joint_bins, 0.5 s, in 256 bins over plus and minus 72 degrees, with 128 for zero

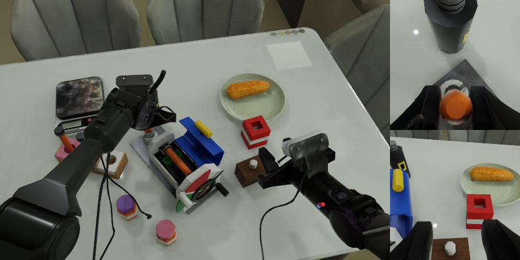R joints 9 68 -27 -3 -12 4, 330 -215 182, 88 21 -42, 23 -97 0, 41. L joints -30 128 -111 10 48 -23, 510 48 105, 50 -10 -86, -19 -98 1, 22. Camera 13 7 743, 57 -9 -82, -16 -99 0

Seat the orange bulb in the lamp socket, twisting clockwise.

128 128 128 128 128 128 110 128 129 130 128 125 127 0
